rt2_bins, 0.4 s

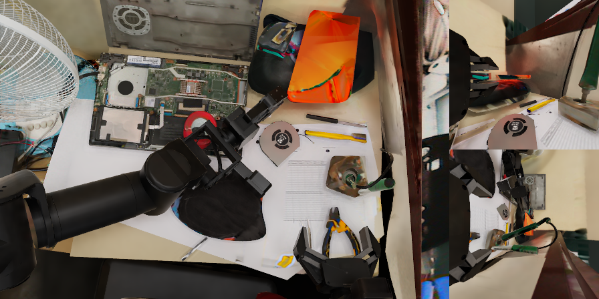R 250 -226 110, 95 15 -27, 16 -99 0, 107. L 475 -98 104, 76 -65 2, 2 -1 -100, 29. Camera 148 29 849, 27 -5 -96, 14 -99 9

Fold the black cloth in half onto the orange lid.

0 128 128 128 128 128 128 0 109 152 142 128 129 127 144
